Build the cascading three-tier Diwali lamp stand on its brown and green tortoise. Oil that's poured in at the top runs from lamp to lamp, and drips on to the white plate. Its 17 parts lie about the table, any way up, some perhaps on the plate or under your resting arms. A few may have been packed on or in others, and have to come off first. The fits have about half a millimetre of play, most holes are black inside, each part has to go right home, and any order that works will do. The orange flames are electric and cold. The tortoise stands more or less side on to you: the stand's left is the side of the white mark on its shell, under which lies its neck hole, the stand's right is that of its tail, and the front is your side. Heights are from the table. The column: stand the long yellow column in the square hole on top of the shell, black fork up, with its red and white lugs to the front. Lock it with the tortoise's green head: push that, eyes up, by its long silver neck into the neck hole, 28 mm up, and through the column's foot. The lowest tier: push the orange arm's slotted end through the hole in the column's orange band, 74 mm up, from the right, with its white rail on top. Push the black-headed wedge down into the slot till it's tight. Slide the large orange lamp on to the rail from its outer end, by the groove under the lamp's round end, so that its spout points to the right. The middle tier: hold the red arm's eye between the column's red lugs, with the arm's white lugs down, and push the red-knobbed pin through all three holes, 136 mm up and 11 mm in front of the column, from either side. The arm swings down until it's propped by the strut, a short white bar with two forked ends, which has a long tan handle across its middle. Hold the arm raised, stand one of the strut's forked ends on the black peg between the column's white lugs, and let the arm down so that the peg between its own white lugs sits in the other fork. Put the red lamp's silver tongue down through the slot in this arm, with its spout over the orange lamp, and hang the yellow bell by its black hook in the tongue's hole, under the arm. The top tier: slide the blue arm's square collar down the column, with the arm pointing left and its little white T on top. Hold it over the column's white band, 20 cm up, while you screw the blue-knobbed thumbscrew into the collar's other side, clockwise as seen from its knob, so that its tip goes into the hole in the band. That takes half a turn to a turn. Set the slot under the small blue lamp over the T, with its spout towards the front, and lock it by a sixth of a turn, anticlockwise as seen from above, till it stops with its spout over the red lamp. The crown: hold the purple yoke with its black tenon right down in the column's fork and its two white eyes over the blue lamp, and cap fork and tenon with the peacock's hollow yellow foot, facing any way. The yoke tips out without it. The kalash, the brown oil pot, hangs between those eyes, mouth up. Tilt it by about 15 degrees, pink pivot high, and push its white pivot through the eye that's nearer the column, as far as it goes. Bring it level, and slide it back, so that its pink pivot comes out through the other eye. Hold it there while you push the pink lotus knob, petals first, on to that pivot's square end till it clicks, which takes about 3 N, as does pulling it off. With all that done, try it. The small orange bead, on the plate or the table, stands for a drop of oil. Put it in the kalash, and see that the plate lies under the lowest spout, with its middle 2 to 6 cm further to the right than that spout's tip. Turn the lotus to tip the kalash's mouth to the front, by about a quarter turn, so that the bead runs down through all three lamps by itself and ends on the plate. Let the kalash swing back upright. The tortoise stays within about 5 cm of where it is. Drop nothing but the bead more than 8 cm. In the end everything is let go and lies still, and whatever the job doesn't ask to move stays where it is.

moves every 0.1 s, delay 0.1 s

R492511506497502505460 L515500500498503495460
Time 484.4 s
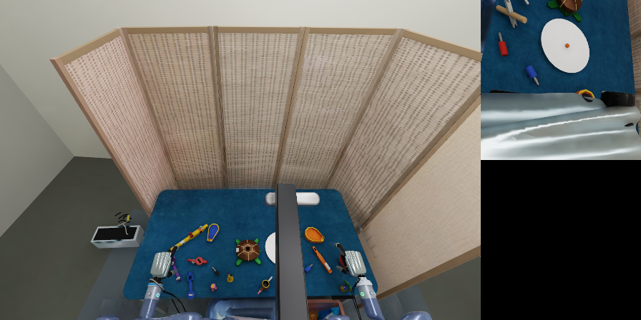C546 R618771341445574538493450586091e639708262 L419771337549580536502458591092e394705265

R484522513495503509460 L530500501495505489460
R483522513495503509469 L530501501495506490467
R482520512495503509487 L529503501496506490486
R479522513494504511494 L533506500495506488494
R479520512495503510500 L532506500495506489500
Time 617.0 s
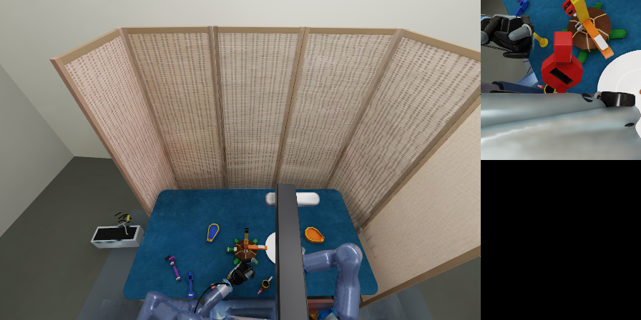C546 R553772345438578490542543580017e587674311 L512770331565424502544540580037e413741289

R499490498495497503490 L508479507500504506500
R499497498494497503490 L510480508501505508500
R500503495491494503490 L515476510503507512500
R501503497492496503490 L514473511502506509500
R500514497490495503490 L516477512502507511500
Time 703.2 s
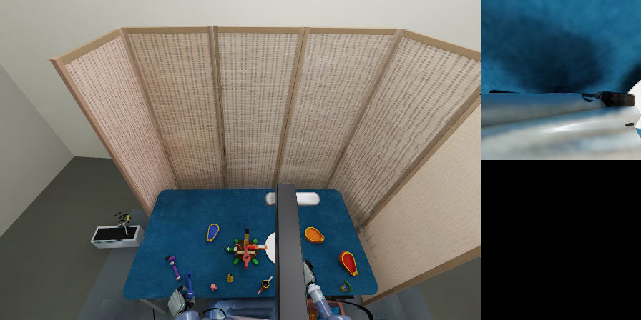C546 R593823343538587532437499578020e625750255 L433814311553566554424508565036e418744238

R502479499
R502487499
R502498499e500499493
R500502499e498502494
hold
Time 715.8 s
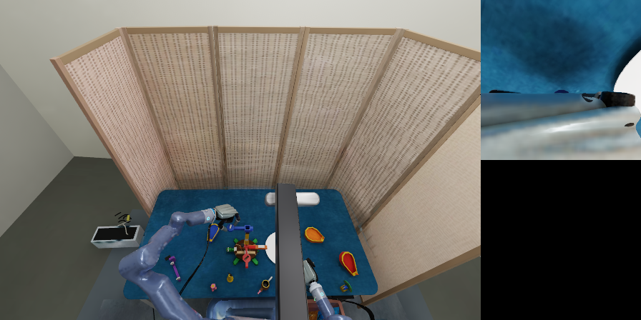C546 R593817343538587531437500578021e627746252 L485742368522585452578515561036e424665304

L501502500
L500504499
L500505499
L499506500
L500507500
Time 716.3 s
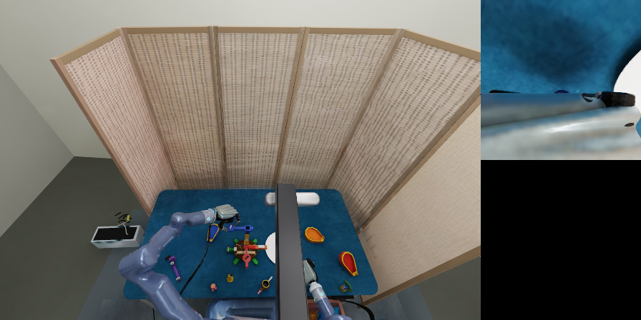C546 R593817343538587531437500578021e627746252 L485743368522585452578514561036e424665304

L499508499
L499509499
L499509499
L500508499
L500508499
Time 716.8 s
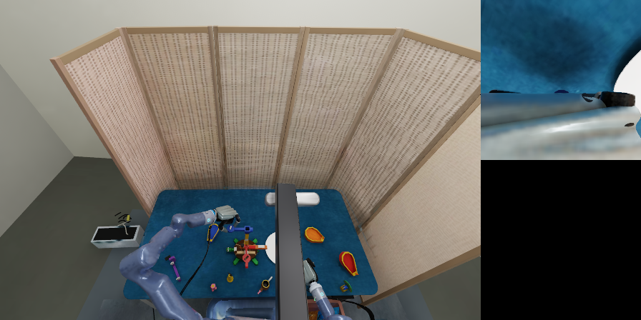C546 R593817343538587531437500578021e627746252 L485746369522585452578514561036e423667305

L500509498
L499509498
L498510498
L498512498
L500500500500500500490
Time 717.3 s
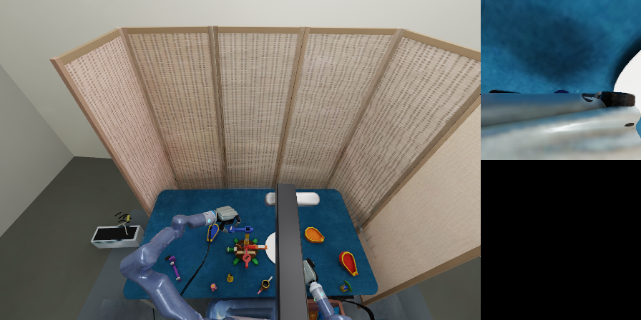C546 R593817343538587531437500578021e627746252 L486747369522585453578513561036e422669306

L500500500
hold
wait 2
L500500499
L499500498501501501490
L499499498
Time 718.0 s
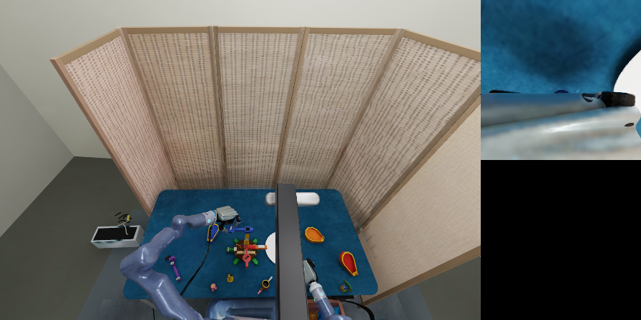C546 R593817343538587531437500578021e627746252 L485748369522586453578513561036e422669306

L499499497501502501490
L499500498
hold
L500500498
L501500498
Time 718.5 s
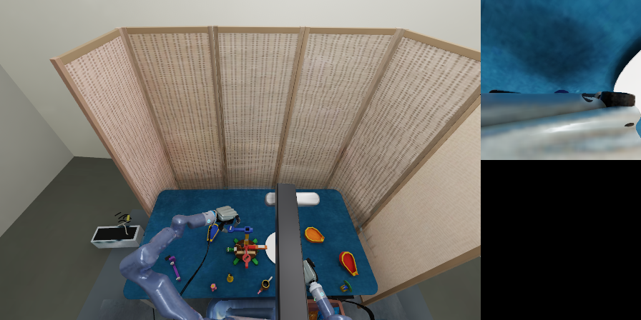C546 R593817343538587531437500578021e627746252 L485747369521586454579513560036e422669305

L501500498
L500500498
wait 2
L501503498
L501506498
L501508498
L500509498
L500510498
L500500500
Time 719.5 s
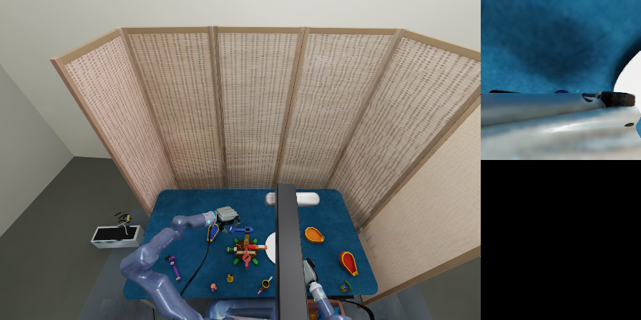C546 R593817343538587531437500578021e627746252 L485749369521587455579512560036e422670306

L500500500500500500490
hold
hold
hold
hold
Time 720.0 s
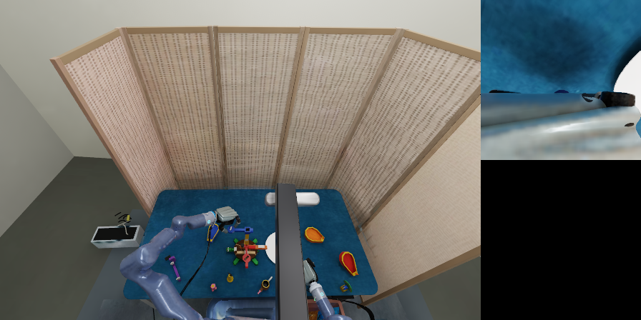C546 R593817343538587531437500578021e627746252 L485749369521587455579512560036e422670306

L500500499500499501490
L500500498
L499499497500498502490
L500498497500498502490
L500498497500498502490
L500498497500499502490
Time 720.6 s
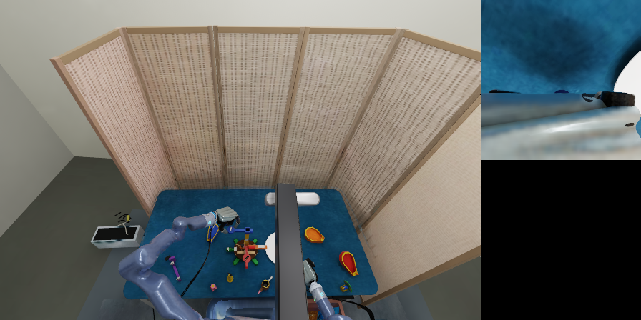C546 R593817343538587531437500578021e627746252 L485748368520587455577514562036e422668305

L500498498
hold
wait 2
L500502499
L500505499
L500507499
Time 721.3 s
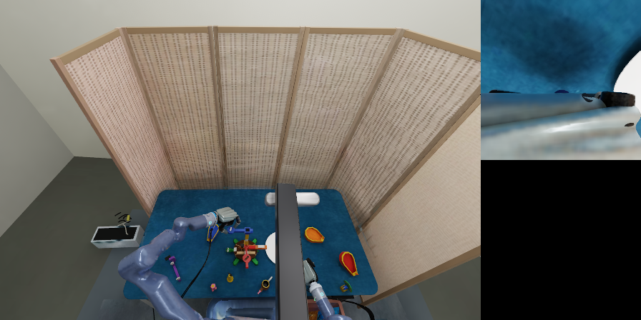C546 R593817343538587531437500578021e627746252 L485748368519587455576515563036e422667304

L500508499
L500508499
L500508499
L500508498
L499509498
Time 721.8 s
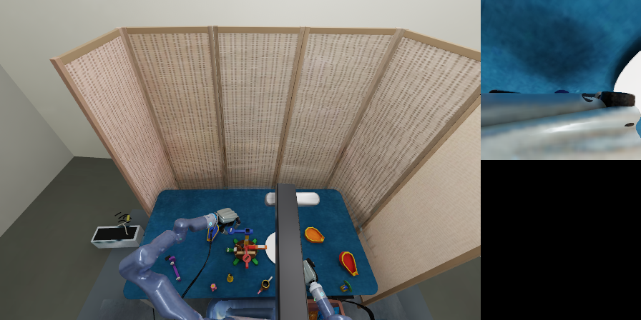C546 R593817343538587531437500578021e627746252 L485751368519588456576515563036e421669305

L499509499
L500509499
L500500500
L500500500
hold
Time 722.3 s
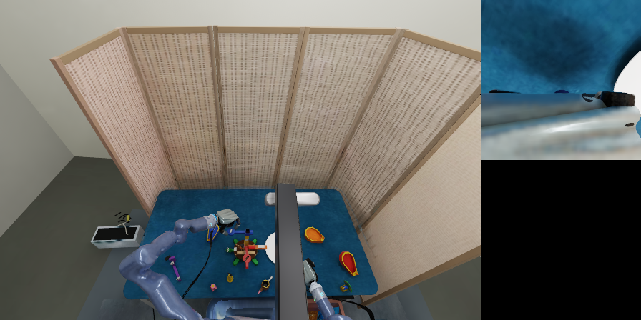C546 R593817343538587531437500578021e627746252 L485753368520587455576515563036e421671306

hold
hold
L500501500501501500490
L499500500502501500490
L499500499502501500490
L499500499503501500490
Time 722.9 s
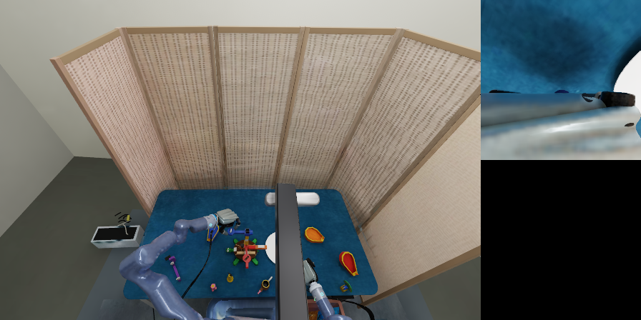C546 R593817343538587531437500578021e627746252 L485753368519588456577514562036e421671306

L499499499503501500490
L499499498502501500490
hold
hold
hold
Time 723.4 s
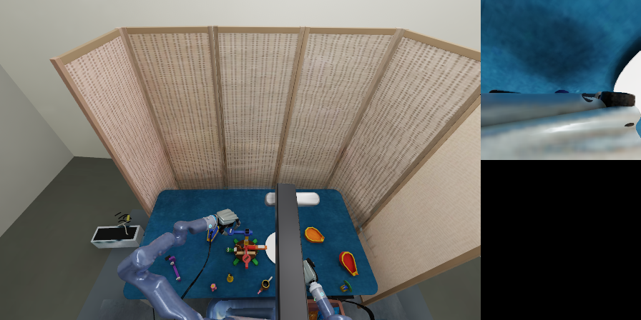C546 R593817343538587531437500578021e627746252 L485753368518589459577513562036e419672305

hold
L500502499
L500505500
L500507500
L500505499
L500504499
